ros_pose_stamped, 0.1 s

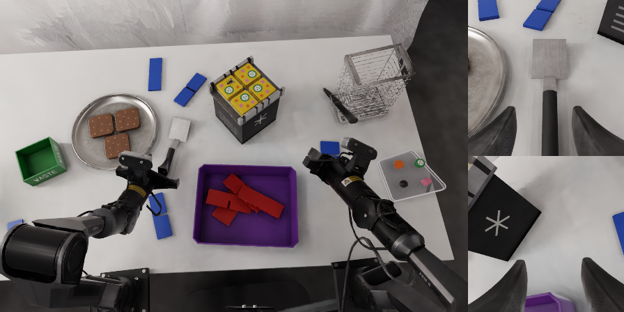R 293 -206 158, 78 22 -59, -14 -86 -50, 42. L 328 215 84, 81 -22 -54, -26 -97 0, 44. Camera -2 0 906, 38 1 -93, -4 -100 -2
right_pose: {position: {x: 0.2927, y: -0.2064, z: 0.1580}, orientation: {x: -0.874, y: 0.173, z: -0.405, w: 0.205}}
right_gripper: {position: 0.0419}
left_pose: {position: {x: 0.3282, y: 0.2152, z: 0.0841}, orientation: {x: 0.870, y: -0.114, z: 0.476, w: 0.064}}
left_gripper: {position: 0.0441}

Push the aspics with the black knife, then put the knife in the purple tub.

right_pose: {position: {x: 0.3152, y: -0.2391, z: 0.1606}, orientation: {x: -0.819, y: 0.325, z: -0.415, w: 0.228}}
right_gripper: {position: 0.0416}
left_pose: {position: {x: 0.3280, y: 0.2154, z: 0.0840}, orientation: {x: 0.870, y: -0.113, z: 0.476, w: 0.064}}
left_gripper: {position: 0.0444}
